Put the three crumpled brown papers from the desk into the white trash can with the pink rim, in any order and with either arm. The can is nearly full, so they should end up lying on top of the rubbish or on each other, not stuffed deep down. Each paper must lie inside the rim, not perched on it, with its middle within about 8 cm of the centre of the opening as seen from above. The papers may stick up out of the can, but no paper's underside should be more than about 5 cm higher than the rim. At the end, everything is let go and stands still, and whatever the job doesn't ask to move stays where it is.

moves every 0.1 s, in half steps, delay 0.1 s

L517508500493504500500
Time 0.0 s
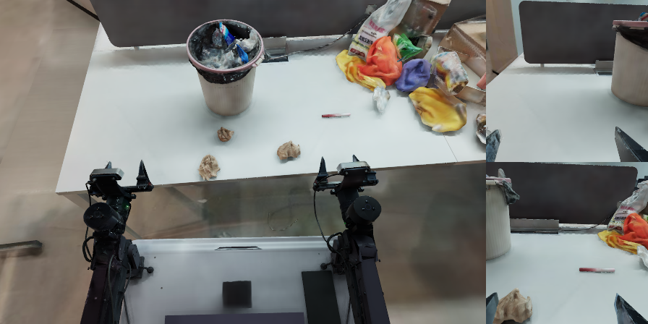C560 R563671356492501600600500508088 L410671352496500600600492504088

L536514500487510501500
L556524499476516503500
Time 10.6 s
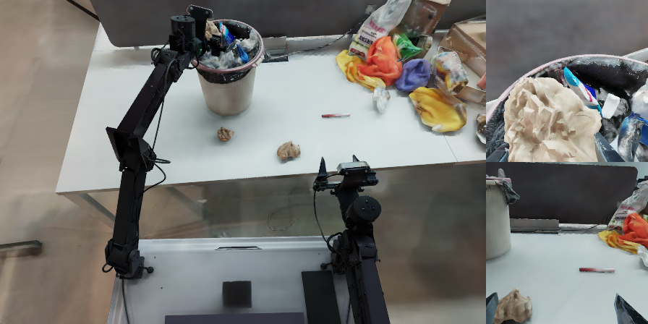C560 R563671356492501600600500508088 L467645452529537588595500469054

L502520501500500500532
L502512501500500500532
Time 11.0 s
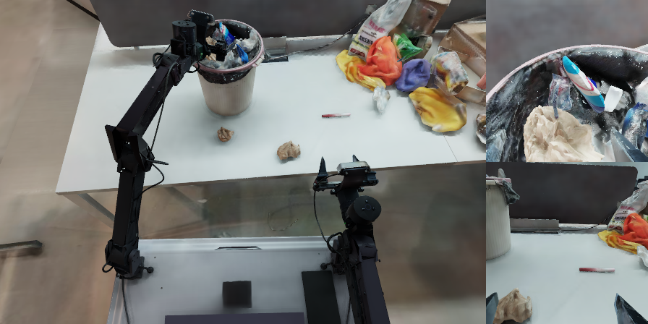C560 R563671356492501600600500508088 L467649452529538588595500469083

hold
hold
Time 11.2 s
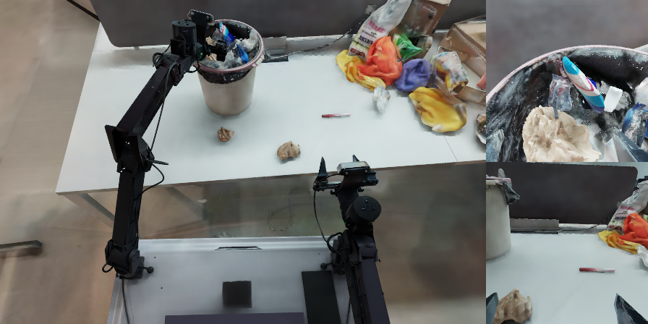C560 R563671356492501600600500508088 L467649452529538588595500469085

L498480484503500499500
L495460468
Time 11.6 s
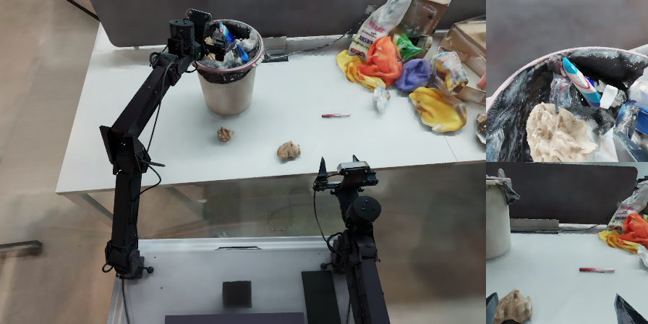C560 R563671356492501600600500508088 L466645448529538588595500469085

L516474376500500500500
L519490365496498499500
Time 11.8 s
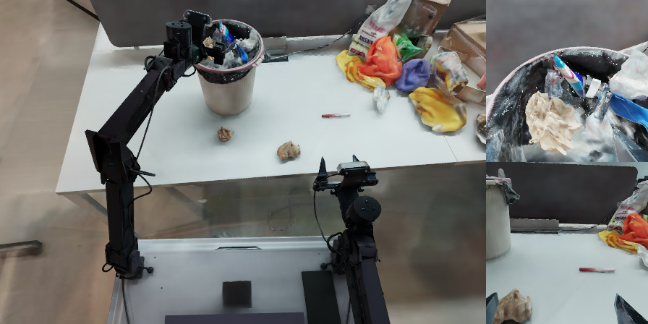C560 R563671356492501600600500508088 L467640437530538588595500468085

L515520363489498502500
L513544366485498504500
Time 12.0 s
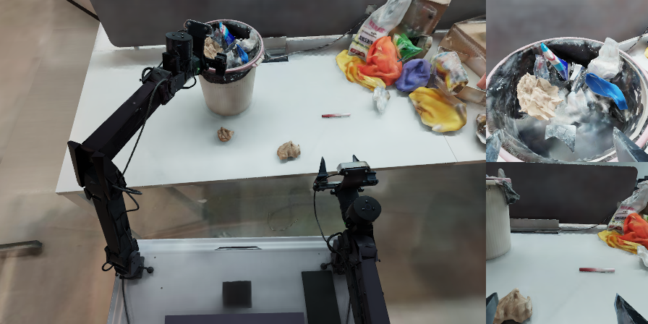C560 R563671356492501600600500508088 L469639423530539587595500467085

L506582381478500507500
L501604395474502509500
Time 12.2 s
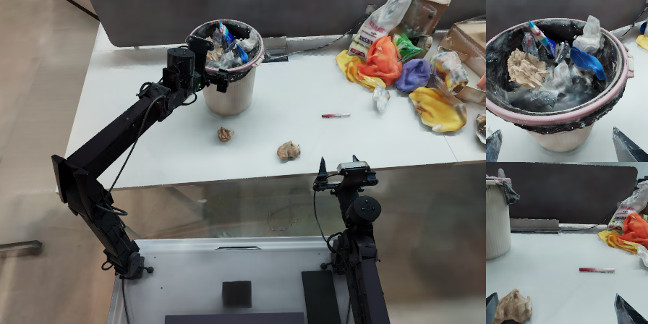C560 R563671356492501600600500508088 L470644410530544585594500466085

L496628417472504510500
L493638432471506511500
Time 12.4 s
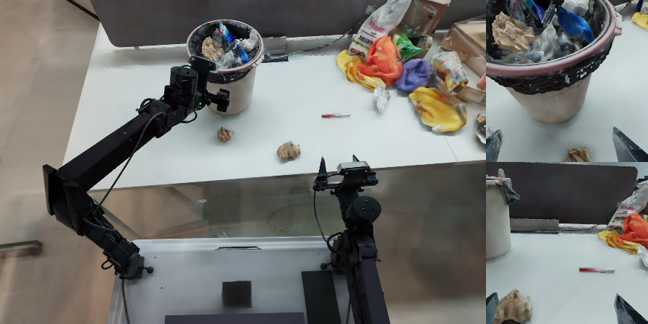C560 R563671356492501600600500508088 L470654400530551580594500465085

L496648452471506511500
L503648463471508511500
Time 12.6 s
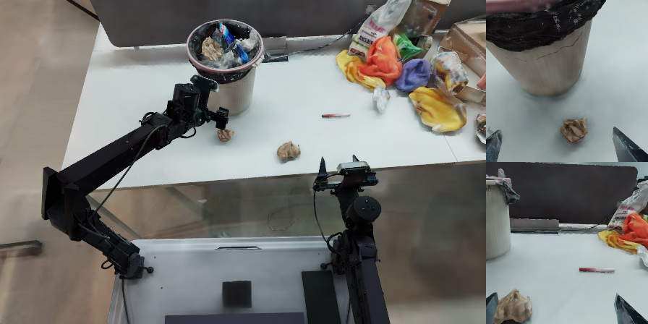C560 R563671356492501600600500508088 L469667394529560574593500463085

L510638485474506509500
L512630501478504507500
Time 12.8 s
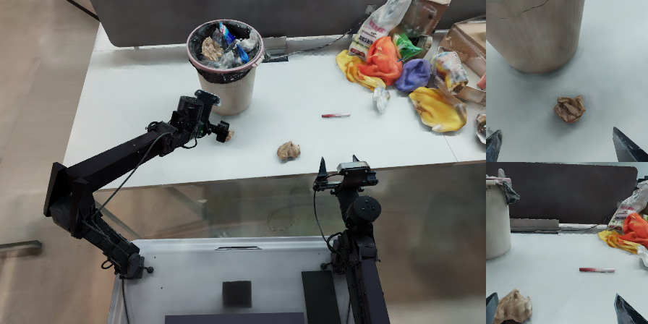C560 R563671356492501600600500508088 L469680391529567568592500461085

L513600513487504505500
L510578517489502505500
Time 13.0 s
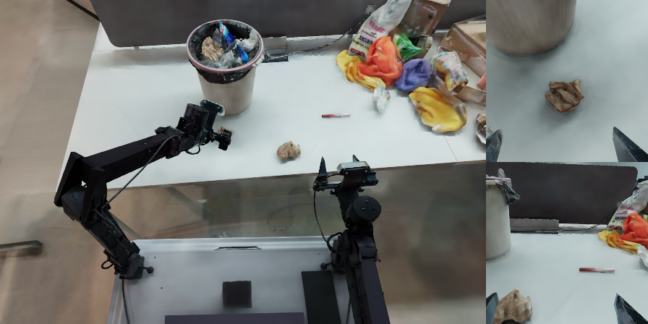C560 R563671356492501600600500508088 L470691391528572563592499460085

L507552514493502503500
L505536511
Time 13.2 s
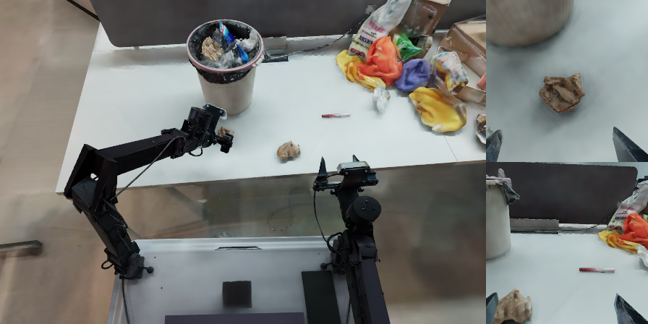C560 R563671356492501600600500508088 L471697392528574561591499459085

L502518508
L502512504
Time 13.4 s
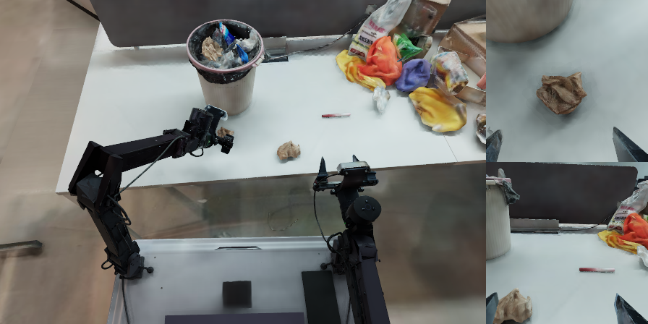C560 R563671356492501600600500508088 L471699393528574561591499459085

L501510503
L500510500
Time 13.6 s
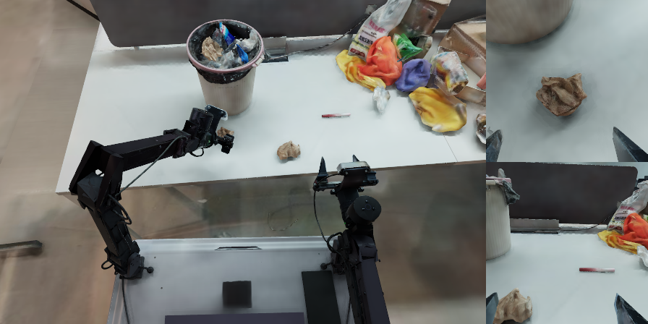C560 R563671356492501600600500508088 L471699393529574561591499459085

L500512500
L500512500
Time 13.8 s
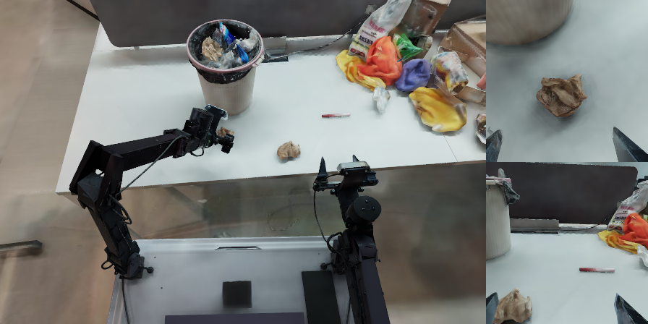C560 R563671356492501600600500508088 L472699393529574561591499459085

L500508500
hold
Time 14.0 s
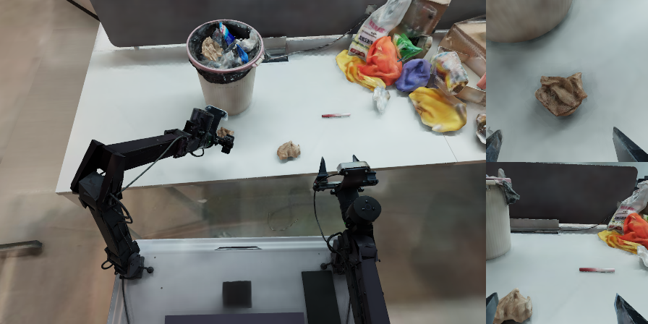C560 R563671356492501600600500508088 L472700393528575560591499459085

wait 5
L506514509
L513524521
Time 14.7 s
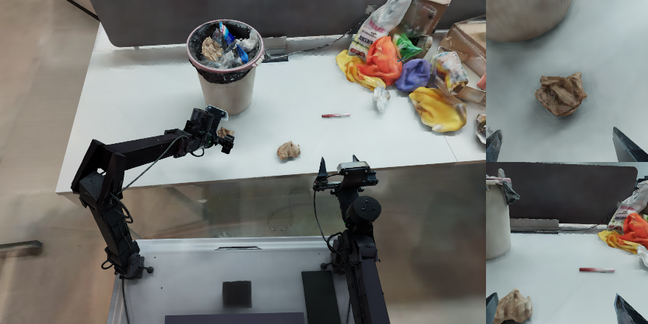C560 R563671356492501600600500508088 L472701394528575560591499459085

L520538535501500503500
L525544546
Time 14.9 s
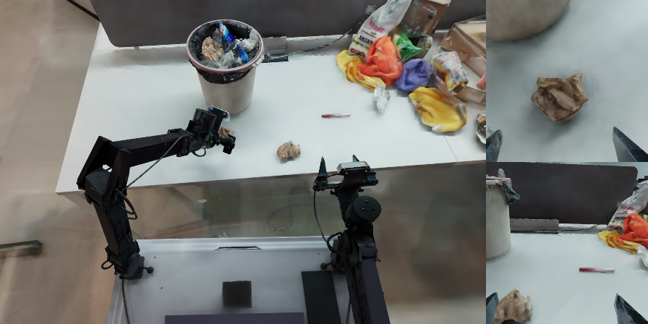C560 R563671356492501600600500508088 L473704396528576559591499459085

L521540543
L515532535
